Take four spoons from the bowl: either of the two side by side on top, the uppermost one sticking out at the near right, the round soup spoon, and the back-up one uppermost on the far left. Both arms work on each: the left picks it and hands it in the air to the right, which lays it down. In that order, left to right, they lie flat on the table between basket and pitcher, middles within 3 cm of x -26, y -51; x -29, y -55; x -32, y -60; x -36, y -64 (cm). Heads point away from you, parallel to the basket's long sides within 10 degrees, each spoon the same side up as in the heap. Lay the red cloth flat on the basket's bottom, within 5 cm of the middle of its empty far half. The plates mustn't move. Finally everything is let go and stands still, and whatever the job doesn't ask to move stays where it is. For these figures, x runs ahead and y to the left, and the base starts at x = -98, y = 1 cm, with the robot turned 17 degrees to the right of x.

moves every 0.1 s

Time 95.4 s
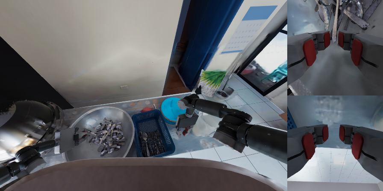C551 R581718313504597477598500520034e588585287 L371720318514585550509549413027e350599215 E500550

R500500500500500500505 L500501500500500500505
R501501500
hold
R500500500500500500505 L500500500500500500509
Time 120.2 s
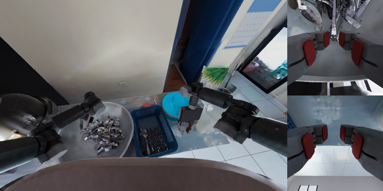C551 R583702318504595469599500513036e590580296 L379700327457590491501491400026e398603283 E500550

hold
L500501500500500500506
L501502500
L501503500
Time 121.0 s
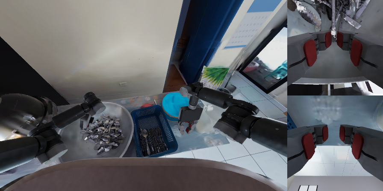C551 R583702318504595469599500513034e590580296 L379702327458590491500490401026e398603283 E500550

L501503500499500500506
L501503500
L501503501499500500500
L500503500
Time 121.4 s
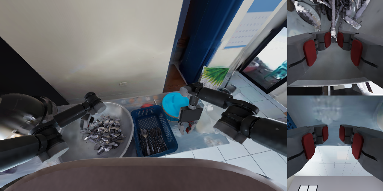C551 R583702318504595469599500513034e590580296 L379703327458590489500488401028e399602284 E500550

L500502501500501499506
L501503500
L500503500
L500503500499500500505
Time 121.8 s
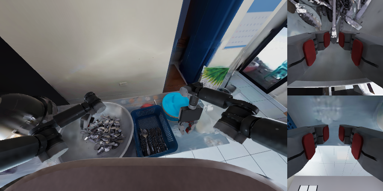C551 R583702318504595469599500513035e590580296 L379703327458590489499488401030e399602284 E500550

L500503500
L501503500
L501503500
L501503501499500500507
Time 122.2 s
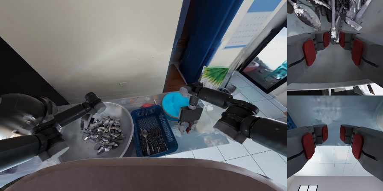C551 R583702318504595469599500513038e590580296 L380705327458590488499487401030e399601285 E500550

L500503500
L499503500
L500504500500500500506
L500503500
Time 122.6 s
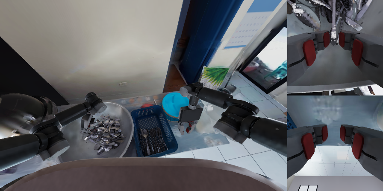C551 R583702318504595469599500513038e590580296 L379705327458590488499486401031e400600285 E500550

L501503500
L501503500
L500503500500500500506
L500503501
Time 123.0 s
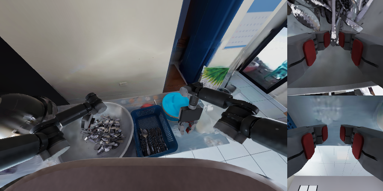C551 R583702318504595469599500513035e590580296 L379707327458590488499486401026e401600285 E500550

L500503500
L500503500500500499506
L500503500500500500505
L500503500
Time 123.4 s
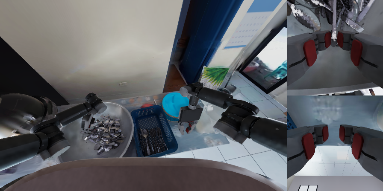C551 R583702318504595469599500513033e590580296 L380707327459590488499486401025e401600286 E500550

L501503500500500500505
L500503501500500500505
L500502501
hold
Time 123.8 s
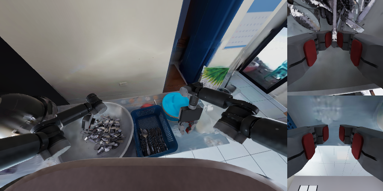C551 R583702318504595469599500513033e590580296 L379708327458590488499486401022e402600286 E500550

L501501500500500500507
hold
hold
L500500500500500500505
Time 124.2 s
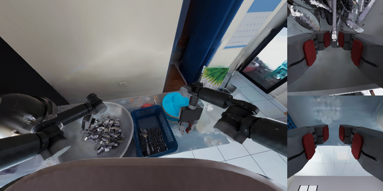C551 R583702318504595469599500513034e590580296 L380708327458590488499486401029e402600286 E500550

L500500500500500500505
hold
hold
L500501500500501499507
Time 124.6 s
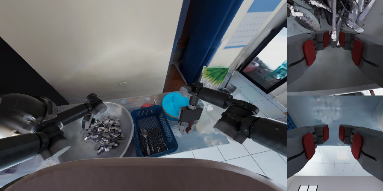C551 R583702318504595469599500513035e590580296 L380708327459590488499486401031e402600286 E500550

hold
hold
L500500500500500500505
L500500501500500500505
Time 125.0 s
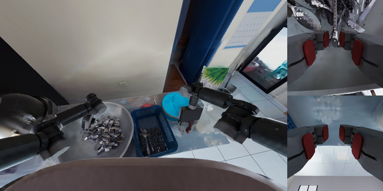C551 R583702318504595469599500513034e590580296 L380708328459590488498487401032e401600286 E500550

hold
hold
L501501500500500500508
hold
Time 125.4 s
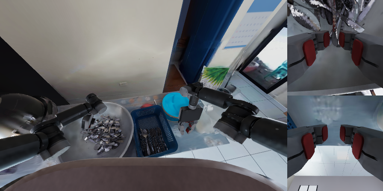C551 R583702318504595469599500513038e590580296 L379708327459590488499486401027e401600286 E500550

hold
L500500500500500500505
L500501500500500500506
hold
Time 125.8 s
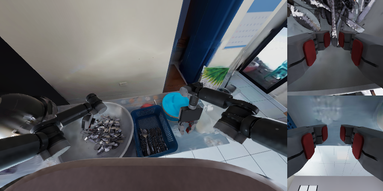C551 R583702318504595469599500513038e590580296 L380708327459590488498486401028e401600286 E500550

hold
L500500501500500500508
hold
hold
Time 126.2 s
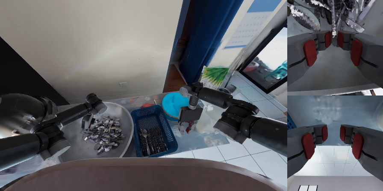C551 R583702318504595469599500513036e590580296 L379708327459590488499486401025e401600286 E500550

L500501500500500500505
L500501500500500500505
hold
hold
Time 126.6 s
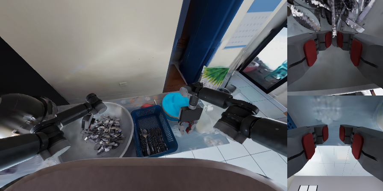C551 R583702318504595469599500513035e590580296 L379708327459590488499486401022e401600286 E500550

L500500500500500500507
hold
hold
L500501500500500500506
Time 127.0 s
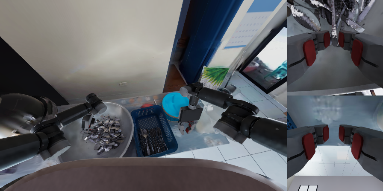C551 R583702318504595469599500513035e590580296 L379708327459590488499486401030e401600286 E500550

hold
hold
hold
L501501500500500500506
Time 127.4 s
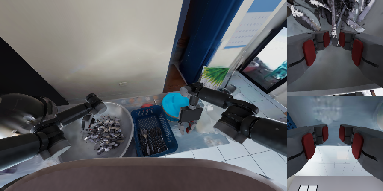C551 R583702318504595469599500513037e590580296 L379708327459590488499486401030e401600286 E500550

hold
hold
L500500500500500500508
hold
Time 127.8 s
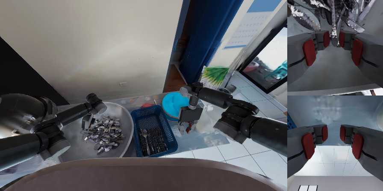C551 R583702318504595469599500513038e590580296 L380708327459590488499486401026e401600286 E500550

hold
L500501500500500500505
hold
hold
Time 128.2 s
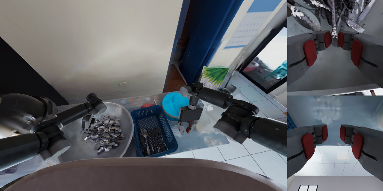C551 R583702318504595469599500513037e590580296 L380708327459590488499486401023e401600286 E500550

hold
L500501500500500500508
hold
hold
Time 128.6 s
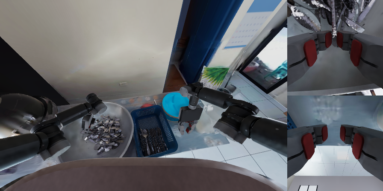C551 R583702318504595469599500513036e590580296 L380708327459590488499486401026e401600286 E500550

L500500501500500500506
hold
hold
hold
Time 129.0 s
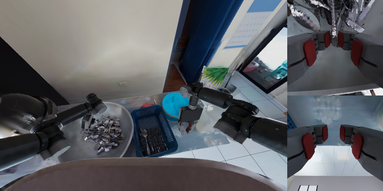C551 R583702318504595469599500513035e590580296 L379708327459590488499486401028e401600286 E500550

L500501500500500500506
hold
hold
L500500500500500500506
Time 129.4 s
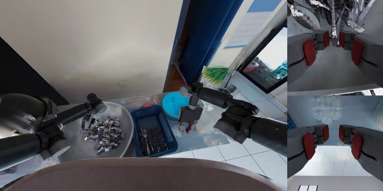C551 R583702318504595469599500513034e590580296 L379708327459590488499486401031e401600286 E500550

hold
hold
hold
L500501501500500500506
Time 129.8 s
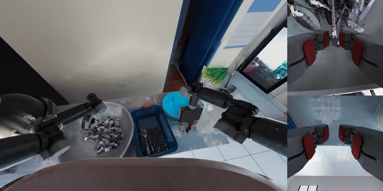C551 R583702318504595469599500513032e590580296 L380708327459590488499486401031e401600286 E500550

hold
hold
L501501500500500500508
hold
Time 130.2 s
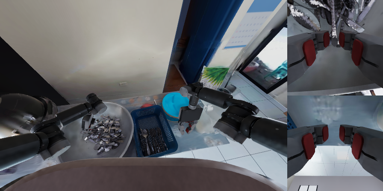C551 R583702318504595469599500513036e590580296 L380708327459590488499486401027e401600286 E500550

hold
hold
L500500500500500500506
hold
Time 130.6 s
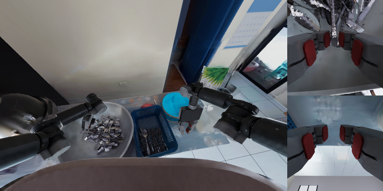C551 R583702318504595469599500513037e590580296 L380708327459590488499486401025e401600286 E500550

hold
L500501500500500500507
hold
hold
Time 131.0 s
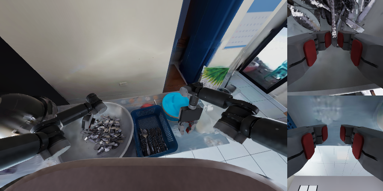C551 R583702318504595469599500513038e590580296 L380708327459590488499486401024e401600286 E500550

L500500500500500500505
L500501500500500500507
hold
hold
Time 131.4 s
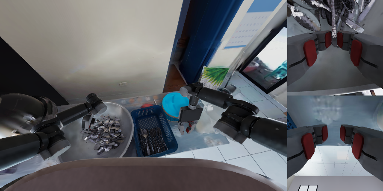C551 R583702318504595469599500513037e590580296 L380708327459590488499486401027e401600286 E500550

L500500500500500500508
hold
hold
L500501500500500500505
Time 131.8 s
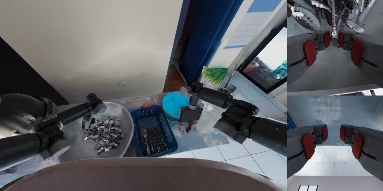C551 R583702318504595469599500513038e590580296 L380708327459590488499486401026e401600286 E500550

L500501500500500500505
hold
hold
L500500500500500500508
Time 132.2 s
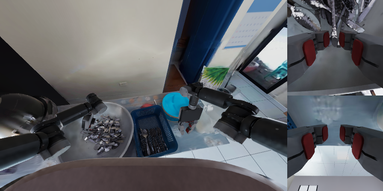C551 R583702318504595469599500513037e590580296 L380708327459590488499486401031e401600286 E500550

hold
hold
L500501500500500500505
L500501500500500500506
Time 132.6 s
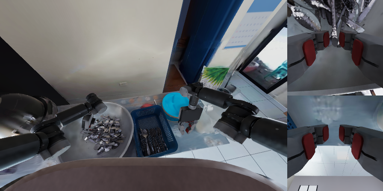C551 R583702318504595469599500513034e590580296 L380708327459590488499486401031e401600286 E500550

hold
hold
L500501500500500500506
hold
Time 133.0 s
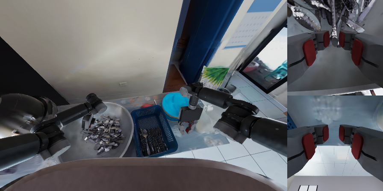C551 R583702318504595469599500513035e590580296 L380708327459590488499486401027e401600286 E500550

hold
L500500500500500500505
L500500500500500500506
hold
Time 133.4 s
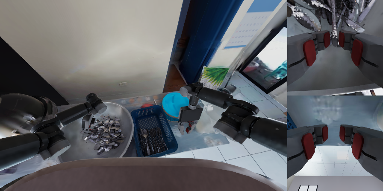C551 R583702318504595469599500513037e590580296 L380708327459590488499486401025e401600286 E500550

hold
L500501500500500500508
hold
hold
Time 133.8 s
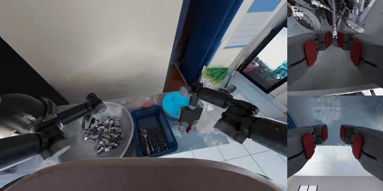C551 R583702318504595469599500513038e590580296 L380708328459590488499486401025e401600286 E500550

L500501500500500500505
hold
hold
hold
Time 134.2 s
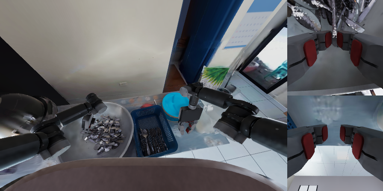C551 R583702318504595469599500513035e590580296 L380708328459590488499486401027e401600286 E500550

L500500500500500500508
hold
hold
L501502500500499500509
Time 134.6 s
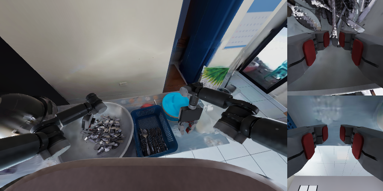C551 R583702318504595469599500513034e590580296 L380708327459590488499486401032e401600286 E500550

L501503500500497499500
L501502500500497499500
L500501500500497500506
L501502499500496499500
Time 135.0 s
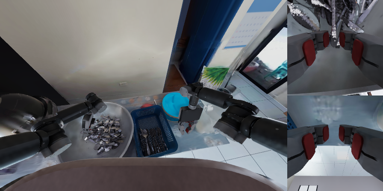C551 R583702318504595469599500513035e590580296 L380709327460591486504486401029e403598287 E500550

L501502500500497499500
L500501501500499500505
L501500501500500500507
L500500500
